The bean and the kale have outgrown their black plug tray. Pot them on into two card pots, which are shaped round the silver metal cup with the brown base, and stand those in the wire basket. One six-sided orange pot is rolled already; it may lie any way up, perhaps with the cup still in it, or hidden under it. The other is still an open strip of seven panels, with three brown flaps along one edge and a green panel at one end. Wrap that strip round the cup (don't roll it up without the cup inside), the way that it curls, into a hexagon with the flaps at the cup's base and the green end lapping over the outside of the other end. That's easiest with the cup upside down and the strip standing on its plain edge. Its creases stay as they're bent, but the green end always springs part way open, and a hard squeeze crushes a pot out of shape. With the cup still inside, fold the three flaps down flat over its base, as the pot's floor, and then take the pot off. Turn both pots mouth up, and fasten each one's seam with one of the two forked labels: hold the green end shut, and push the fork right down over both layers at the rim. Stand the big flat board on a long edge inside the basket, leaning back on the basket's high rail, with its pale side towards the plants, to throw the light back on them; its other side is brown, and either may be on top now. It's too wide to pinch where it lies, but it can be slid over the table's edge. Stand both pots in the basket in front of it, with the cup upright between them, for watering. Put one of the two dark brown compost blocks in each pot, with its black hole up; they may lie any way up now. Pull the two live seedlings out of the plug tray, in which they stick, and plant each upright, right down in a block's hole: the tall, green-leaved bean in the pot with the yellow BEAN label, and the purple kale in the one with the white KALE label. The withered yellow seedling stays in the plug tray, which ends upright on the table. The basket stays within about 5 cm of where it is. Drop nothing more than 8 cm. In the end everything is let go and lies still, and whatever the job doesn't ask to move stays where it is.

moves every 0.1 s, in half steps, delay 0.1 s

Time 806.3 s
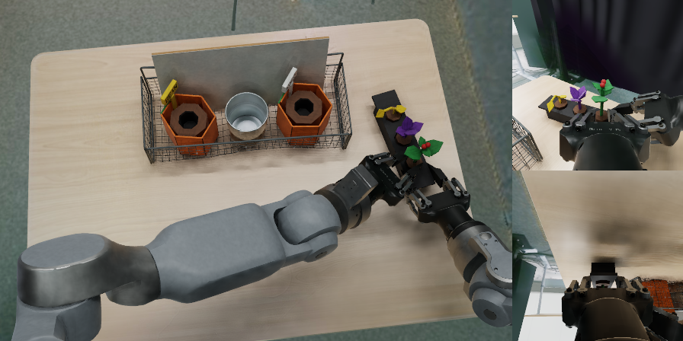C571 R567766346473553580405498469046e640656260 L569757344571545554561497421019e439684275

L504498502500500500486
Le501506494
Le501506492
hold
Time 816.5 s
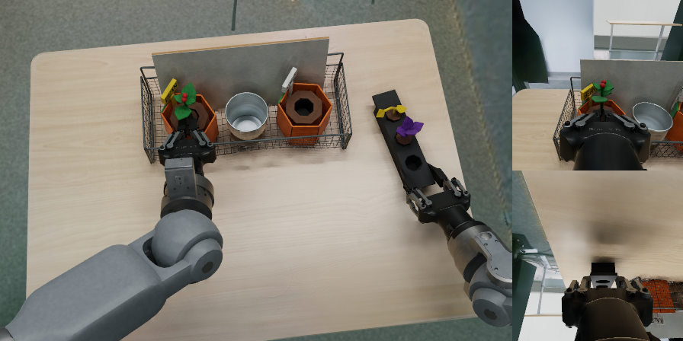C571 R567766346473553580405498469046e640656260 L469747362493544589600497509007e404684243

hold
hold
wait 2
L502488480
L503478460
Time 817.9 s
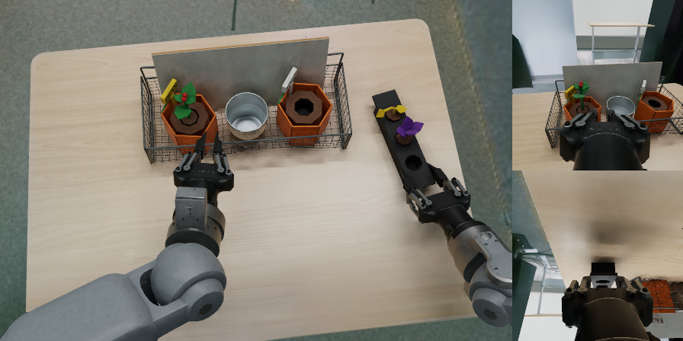C571 R567766346473553580405498469046e640656260 L481738348507544589600497494018e399680238

L566492498500520500500
L568498498500516500500
L570506498500512500500
L574512498500512500500
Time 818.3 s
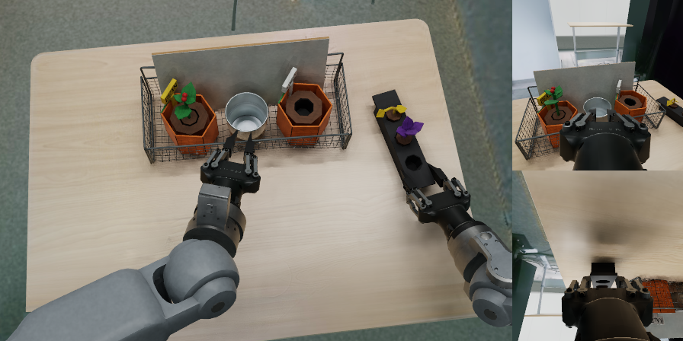C571 R567766346473553580405498469046e640656260 L495737348519544588598497481022e402682241

L542508500498508502500
L540510499498508502500e524518502
L556510501500510500500e534522505
L573514496500512500500
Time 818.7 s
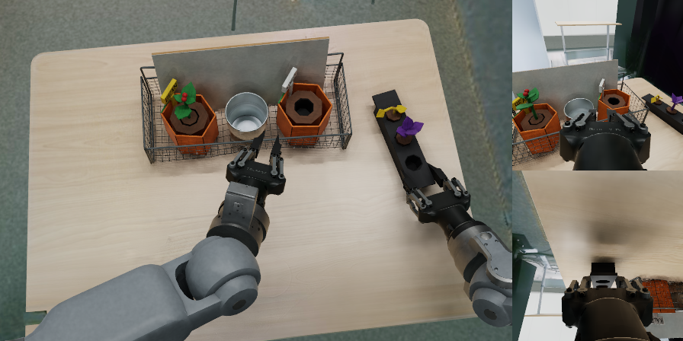C571 R567766346473553580405498469046e640656260 L507738348525544586596497474022e408686244

L538512497500506502500
L540510499500508500500
L556512501500510500500
L574512498500512502500
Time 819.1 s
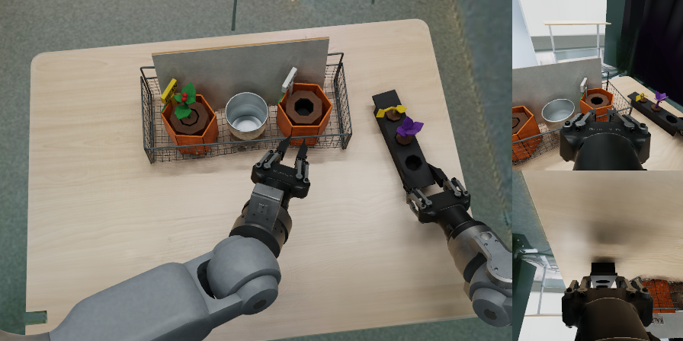C571 R567766346473553580405498469046e640656260 L517740347530544584595497468022e413689246

L542508500500508502500
L540510501500508502500e526512504
L552516500500510502500e536516507
L573518496498512500500
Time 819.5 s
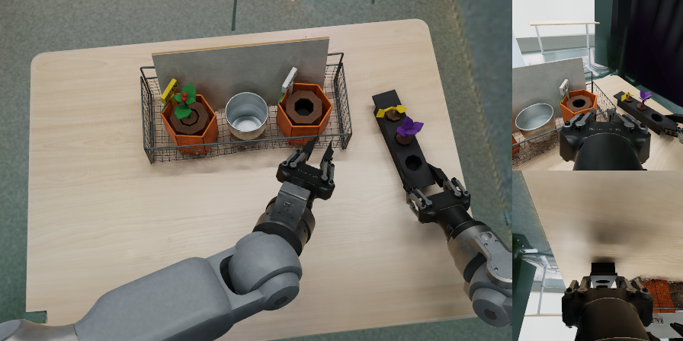C571 R567766346473553580405498469046e640656260 L529742347536544582592498461022e420691249

L566526498498516500500
L564530501500520500500
L554532503500518502500
L532522501500512502500
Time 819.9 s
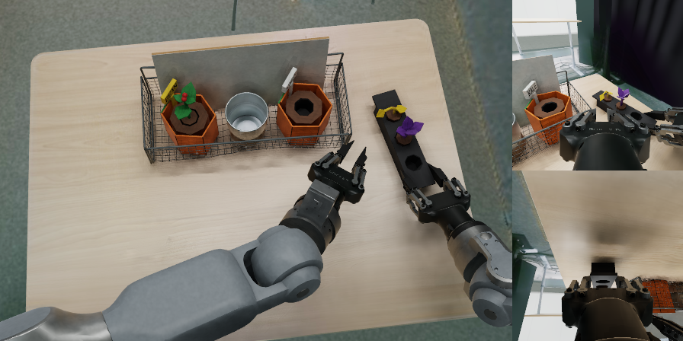C571 R567766346473553580405498469046e640656260 L543746346547544577586496450022e427693253

L526518502500510502500
L526520502500510502500
L528518500500510500500
L522516500500510500500
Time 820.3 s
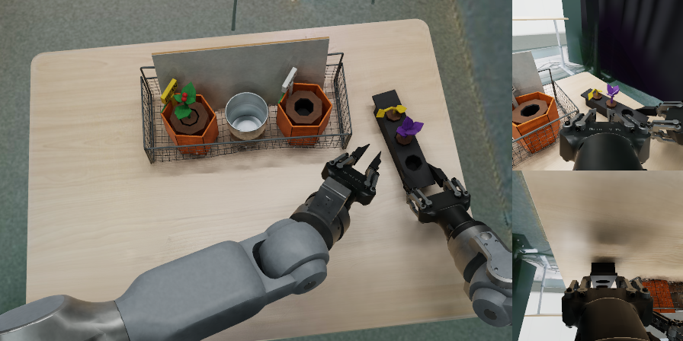C571 R567766346473553580405498469046e640656260 L550750346553545572582497443022e430692257

L516514501500508502500
L512510503
L512508501500504500500
L512510501500506500500
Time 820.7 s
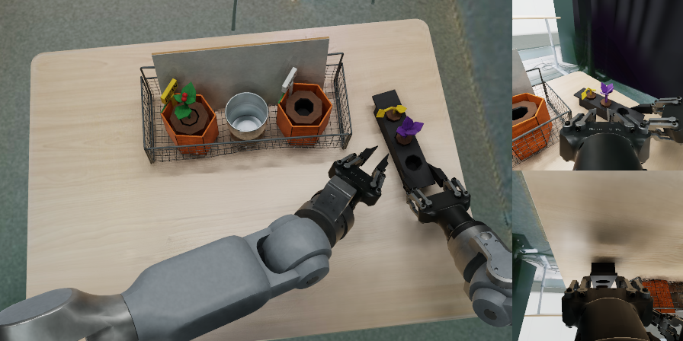C571 R567766346473553580405498469046e640656260 L553752346555545570579497439022e432692259

L510508503
L510508503502504500500
L508506501
L498504502
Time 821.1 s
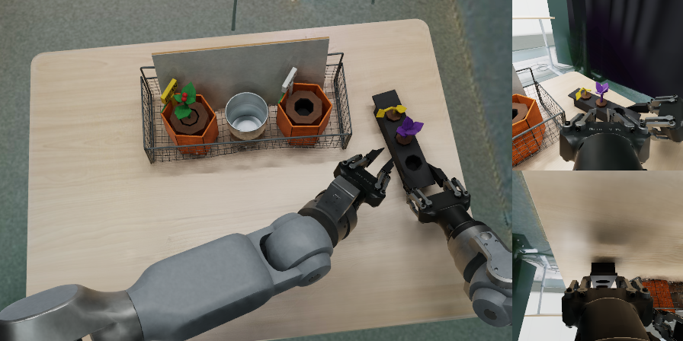C571 R567766346473553580405498469046e640656260 L556753346558544568577497436022e433692260

hold
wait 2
L518498520500502500500
L535498533
L529498535
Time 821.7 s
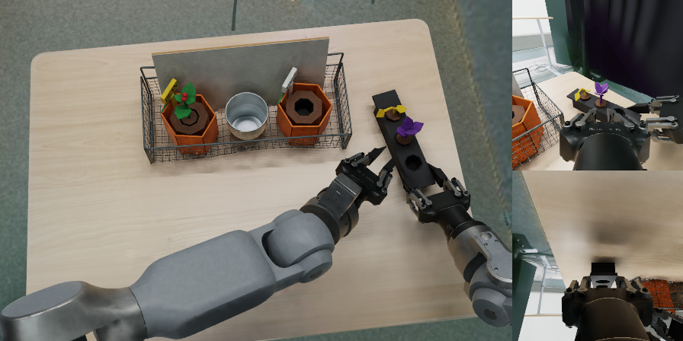C571 R567766346473553580405498469046e640656260 L557754346559544567576497435022e434692261

L516512527
L510520523
L512516523
L508514519
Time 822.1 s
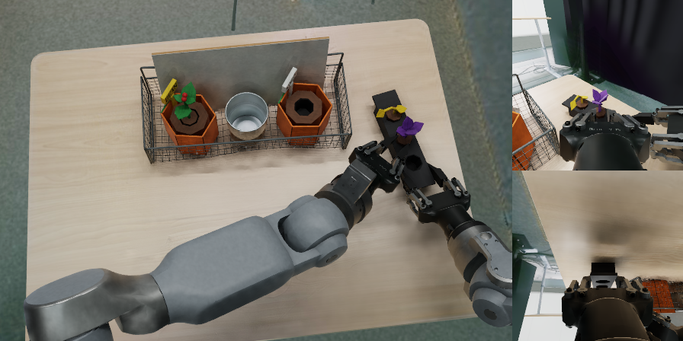C571 R567766346473553580405498469046e640656260 L563754352559544567576497435022e441692264

L507510517
L503508512
L503506512
L505508512e509492517
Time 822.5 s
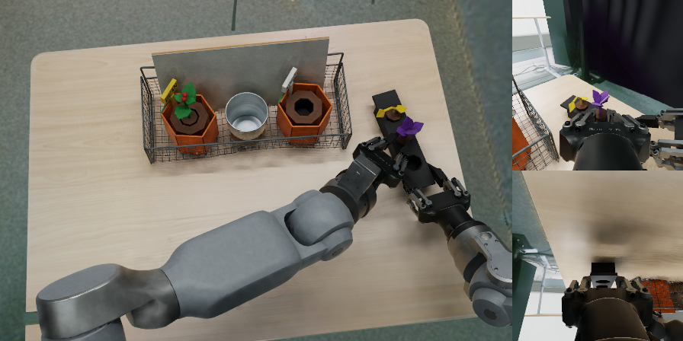C571 R567766346473553580405498469046e640656260 L565757355559544567576497435022e445691266

L507508513e513490517
L505508510
L501508506498500502479
L500504502498500502479
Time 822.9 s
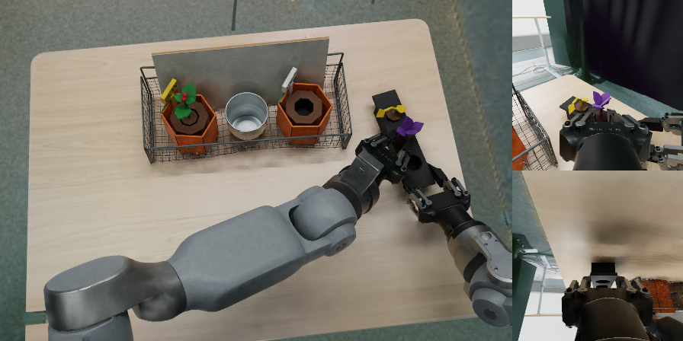C571 R567766346473553580405498469046e640656260 L566758357559544567576497435018e447690268

L498500502500500500487
hold
hold
hold
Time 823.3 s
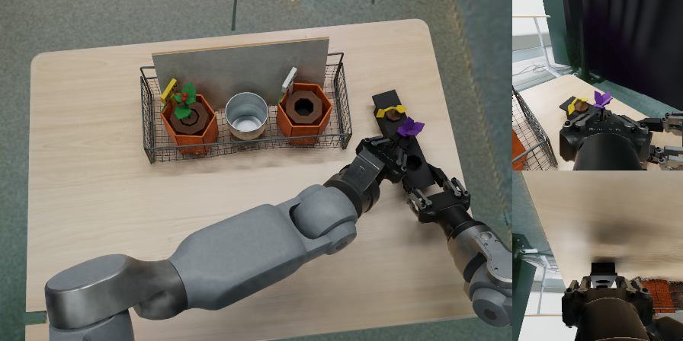C571 R567766346473553580405498469046e640656260 L566758357559545567576497435006e447690269

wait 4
L500494500
L500486500
L500472500
L502458502
L504446502
L504442502
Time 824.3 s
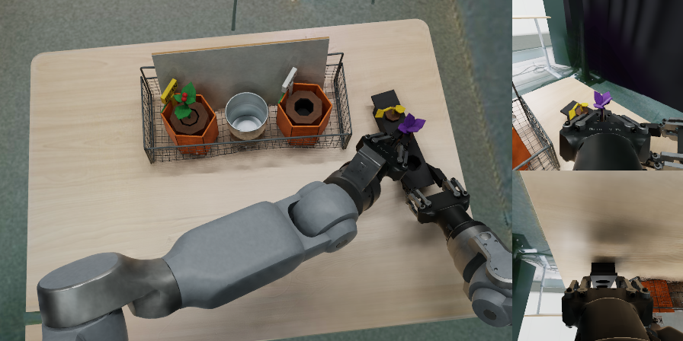C571 R567766346473553580405498469046e640656260 L566753357559545567576497435006e445689269

L506460501
L504480500
hold
hold
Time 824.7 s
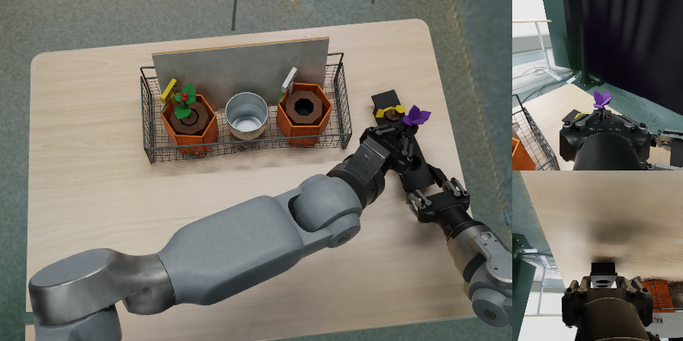C571 R567766346473553580405498469046e640656260 L566747357559544567576497435006e443688270

hold
hold
R500500500500500500514
R500500500500500500513
R500500500500500500512
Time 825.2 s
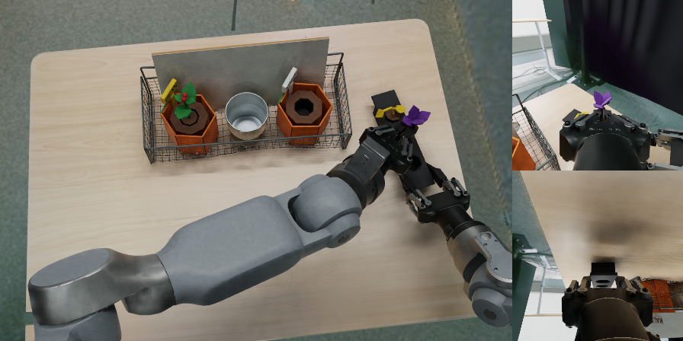C571 R567766346473553580405498469046e640656260 L566747357559545567576497435006e443688270

hold
hold
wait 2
R506478482
R511454463
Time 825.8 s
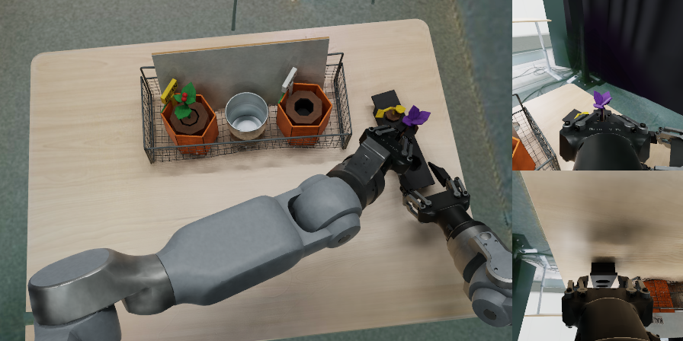C571 R567765346473553580405498469058e641655260 L566747357559545567576497435006e443688270

R510448453
R506432458 L482460504500492500496
R503412466 L463418509500486500496
R502444472e523460466 L465402511500486498496
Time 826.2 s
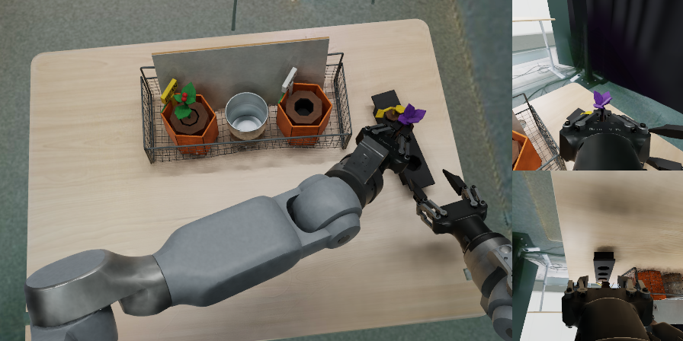C571 R571753338473554580405499469058e646647255 L563743358556546569579498438006e441688270

R500486472e508492475 L471416508500488498496
R505516468 L469430507502488498496
R506510482 L459442511502488498496
R503504494 L451450510500488498496e466486503
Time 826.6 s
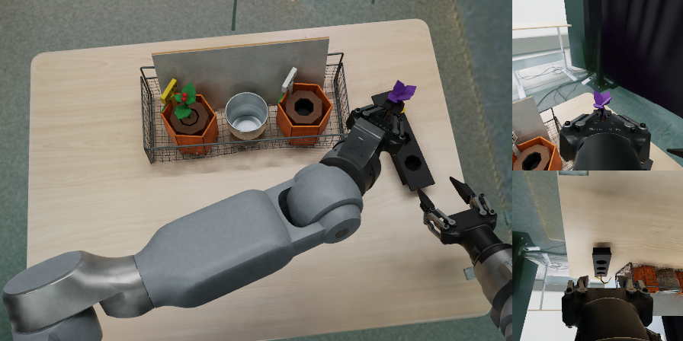C571 R571750333473553580405498469058e648643251 L555728360549545575584498446006e436687269

L447456512500488498496e463482507
L444456515502490500496
L443464513502490500496
L436464519502488498496
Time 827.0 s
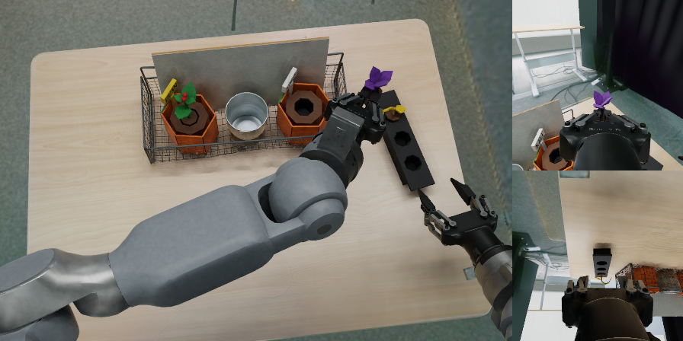C571 R571750333473553580405498469058e648643250 L544720362542546578589498454006e429685269

L463478509500494498496
L459490509500492500496
L443494513500486500496e472488498
L441494515500486500496e470484499
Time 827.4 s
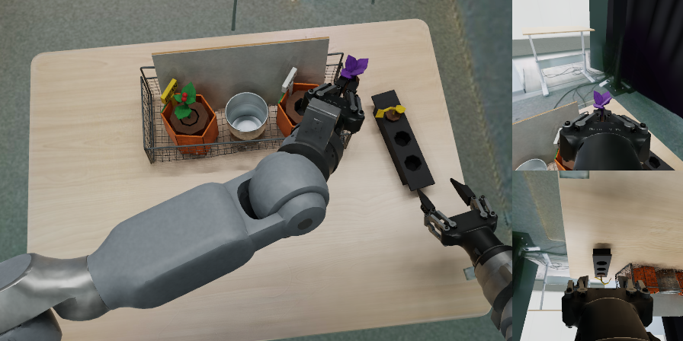C571 R571750333473553580405498469058e648643250 L534717365537545581592497460006e424684267

L453514512500486500496
Re501504488 L459540509500484500496
Re501504488 L457554508500484500496
L473534508500490500496
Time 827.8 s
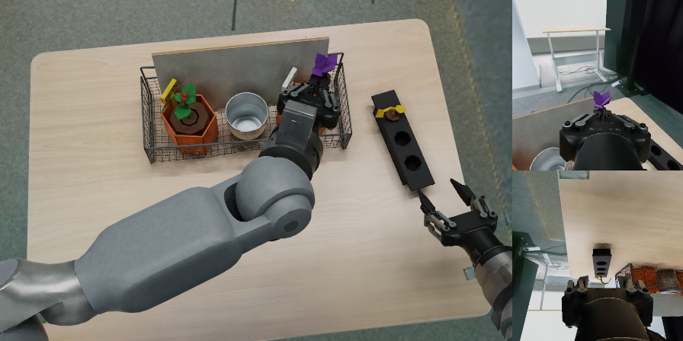C571 R571750333473553580405498469058e648643250 L524720367528545585595497470006e421684265

L486530505
L492532503
L492540501500496502496
L492534501
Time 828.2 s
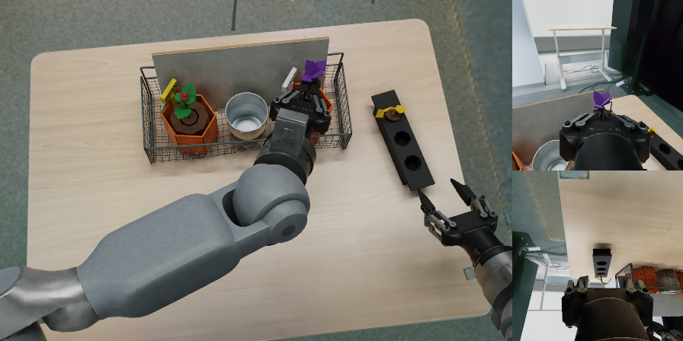C571 R571750333473553580405498469058e648643249 L522726368526545586596497473006e421685263

L496524502
L496520502
L496518502
L498518500
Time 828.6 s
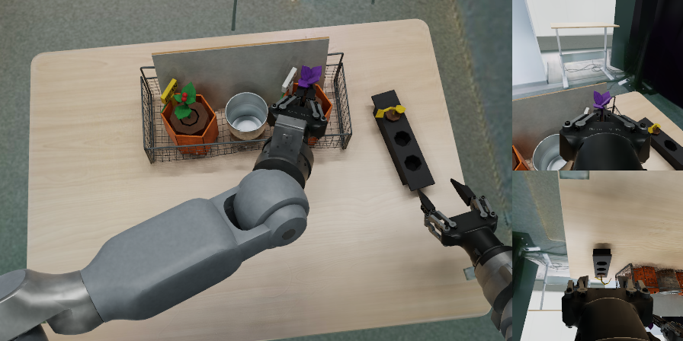C571 R571750333473553580405498469058e648643249 L520731368524545586597498475006e422686262

L498516502500498500496e507510489
L498516500e509510489
L498510500
L498504504
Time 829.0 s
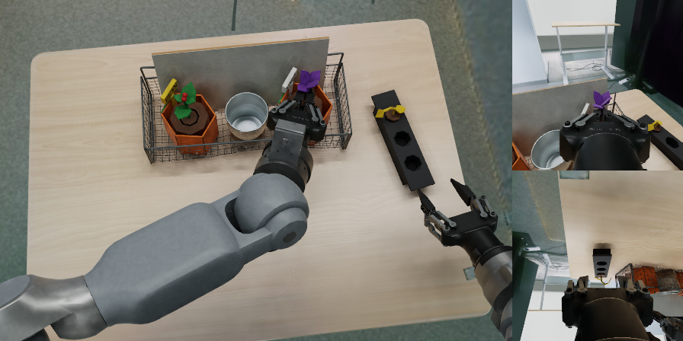C571 R571750333473553580405498469058e648643249 L520734368523545586597497475006e423687261

hold
hold
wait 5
L498506500
L498512500
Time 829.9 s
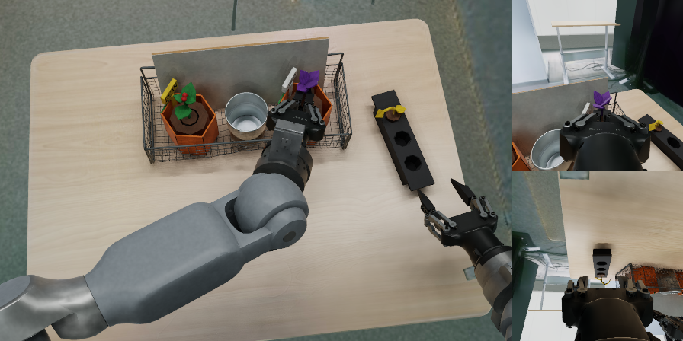C571 R571750333473553580405498469058e648643249 L520734368523545586597497475006e423688261

L498514498
L500516496
L502518496
L500516496
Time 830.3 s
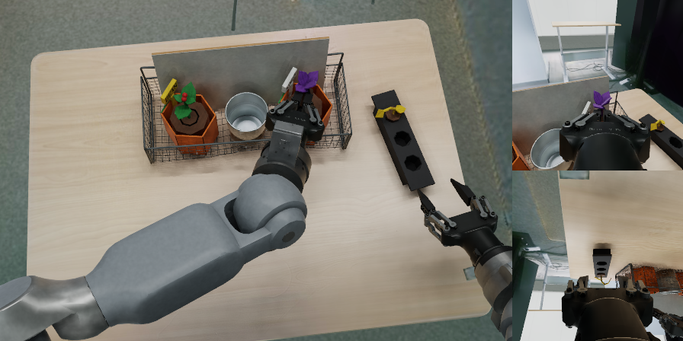C571 R571750333473553580405498469058e648643249 L520736369523545586597497476006e424688261

L498518496
L500518496
L500518496
L502516496
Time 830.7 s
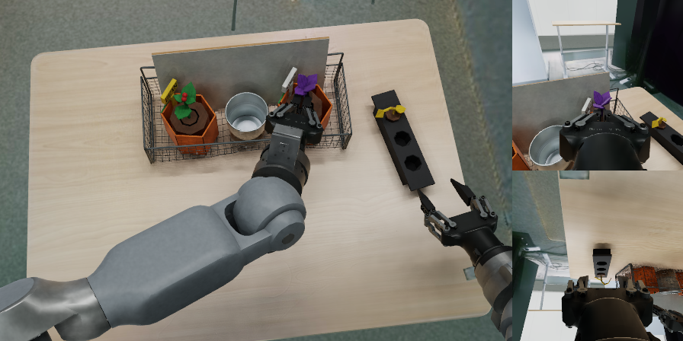C571 R571750333473553580405498469058e648643249 L519739369523545586597497476006e424688260

L500516498
L500516496
L500518496
L502518496
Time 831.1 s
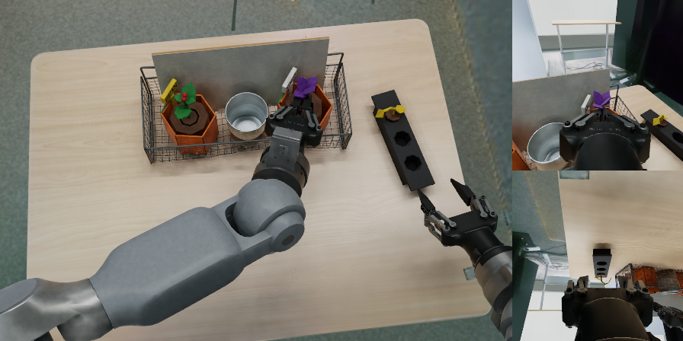C571 R571750333473553580405498469058e648643249 L519741369523545586597497476006e425689260

L500518496
L500516496
L500518496
L500516496
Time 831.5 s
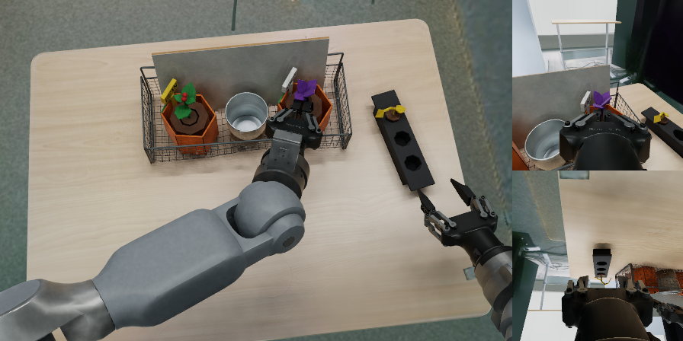C571 R571750333473553580405498469058e648643249 L520744369523545586597497476006e425689260

L498518496
L500516496
L500516496
L500516496
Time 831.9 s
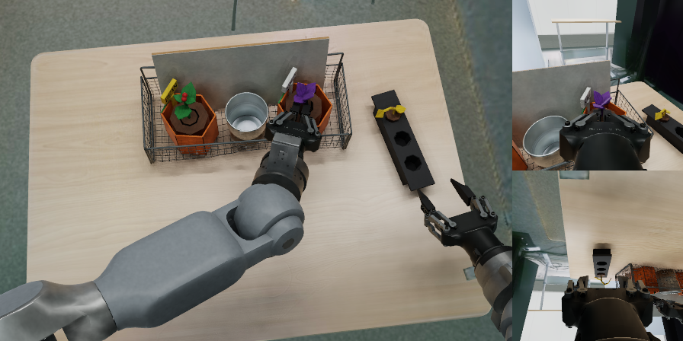C571 R571750333473553580405498469058e648643249 L519746369523545586597497476006e426689259

L501518494
L499518494
L501512494
L501508494
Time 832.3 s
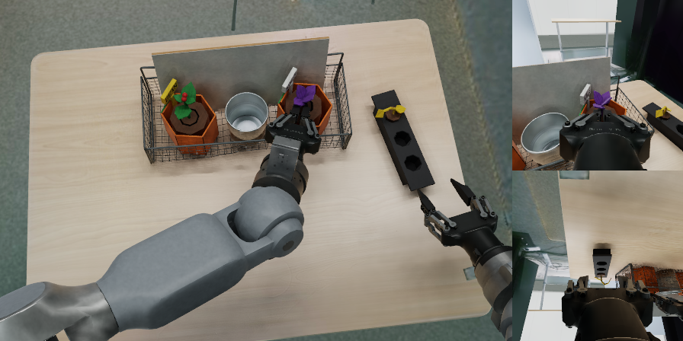C571 R571750333473553580405498469058e648643249 L519748368523545587597497476006e426690259

L499508494
L499508494
L501508494
L501508494
L500500500
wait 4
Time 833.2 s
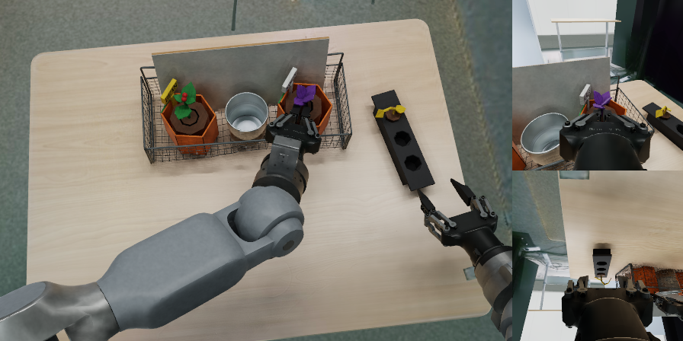C571 R571750333473553580405498469058e648643249 L520748369523545586597498475006e426690259

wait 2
L500500500502500500514
L500500500502500500513
L500500500500500500510
L499494506
L499492506
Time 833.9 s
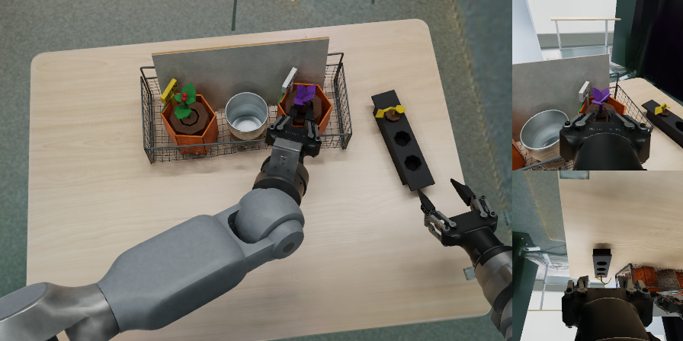C571 R571750333473553580405498469058e648643249 L520749368523546586597498475017e426690259

L500494504
hold
L496486482
L489476461
L487462435500500498508
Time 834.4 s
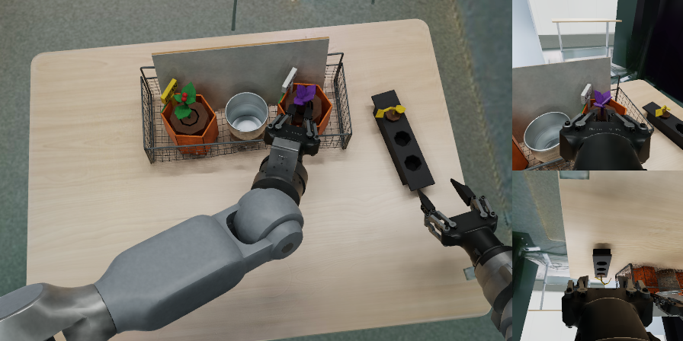C571 R571750333473553580405498469058e648643249 L518747366522545586597498476017e425690258

L487450421500502498508
L494440433500502498528
L500436454500502498524e474498472
L503432464500502498532e482500476
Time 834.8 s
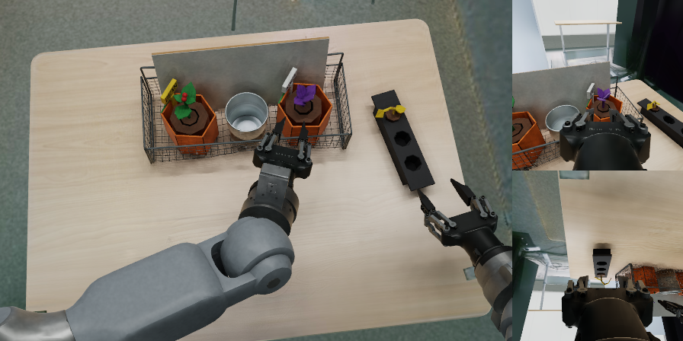C571 R571750333473553580405498469058e648643249 L515738354522545587597498476037e416688252

L495434465500500500520
L500458480500502498512
L505484490
hold
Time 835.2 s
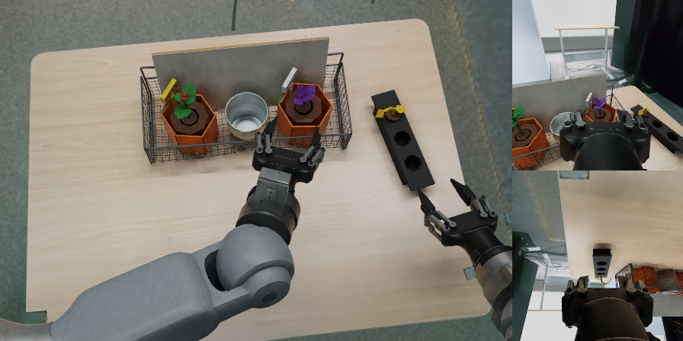C571 R571750333473553580405498469058e648643249 L514728349523544587597497475062e414688249

hold
hold
hold
hold
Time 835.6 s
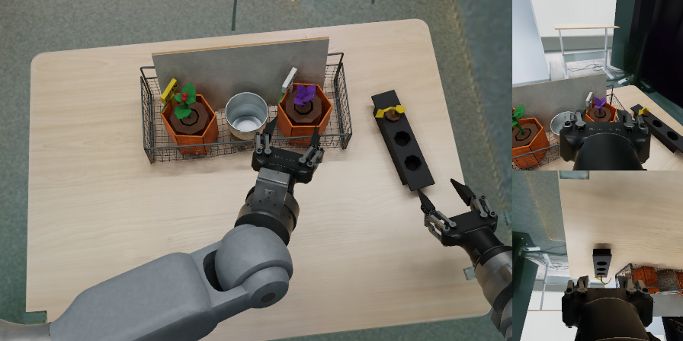C571 R571750333473553580405498469058e648643249 L514728349523545586597497475062e413688249

hold
hold
hold
hold
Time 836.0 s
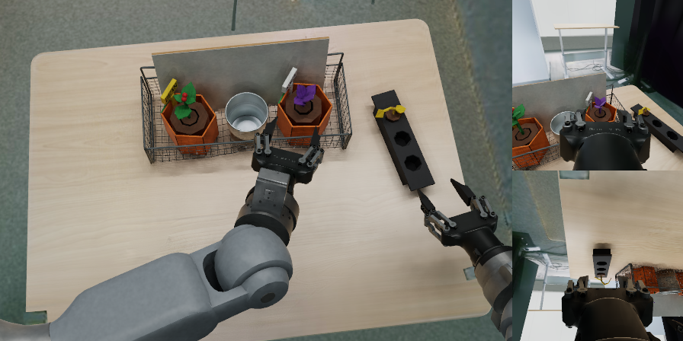C571 R571750333473553580405498469058e648643249 L514728349523545586597497475062e413688249

hold
hold
hold
hold
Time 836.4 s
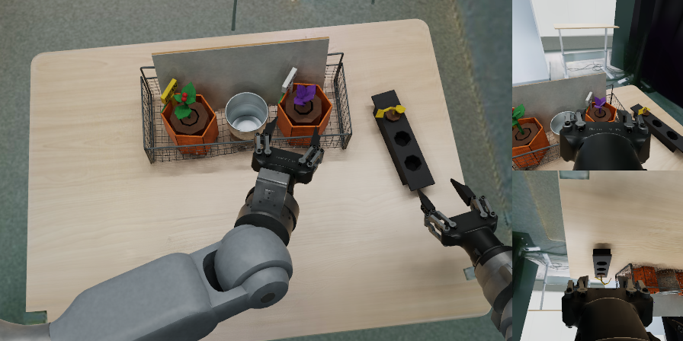C571 R571750333473553580405498469058e648643249 L514728349524545586597497475062e413688249

done
